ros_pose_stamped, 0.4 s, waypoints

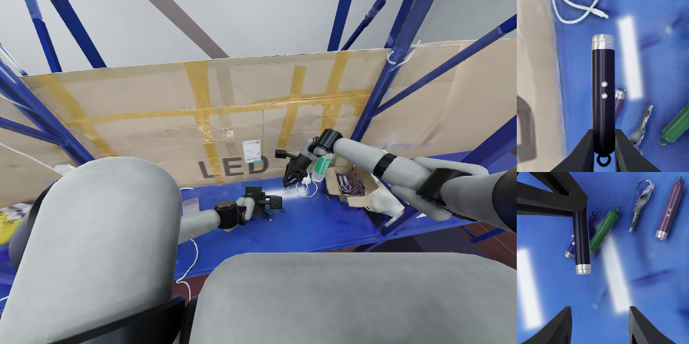R 497 -47 143, -28 52 -81, 92 -9 -37, 32. L 459 46 96, 63 -44 -64, -72 0 -70, 11. Base. Camera 66 62 652, 70 1 -72, 0 -100 -1
right_pose: {position: {x: 0.4970, y: -0.0469, z: 0.1428}, orientation: {x: -0.736, y: -0.603, z: -0.060, w: 0.303}}
right_gripper: {position: 0.0323}
left_pose: {position: {x: 0.4591, y: 0.0458, z: 0.0961}, orientation: {x: -0.579, y: 0.698, z: -0.407, w: 0.111}}
left_gripper: {position: 0.0115}
base: {forward: 0.0000, left: 0.0000, turn_left: 0.000}

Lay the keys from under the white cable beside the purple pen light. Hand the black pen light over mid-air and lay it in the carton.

right_pose: {position: {x: 0.4969, y: -0.0461, z: 0.1435}, orientation: {x: -0.736, y: -0.603, z: -0.060, w: 0.303}}
right_gripper: {position: 0.0337}
left_pose: {position: {x: 0.4655, y: 0.0349, z: 0.0961}, orientation: {x: -0.565, y: 0.705, z: -0.416, w: 0.101}}
left_gripper: {position: 0.0000}
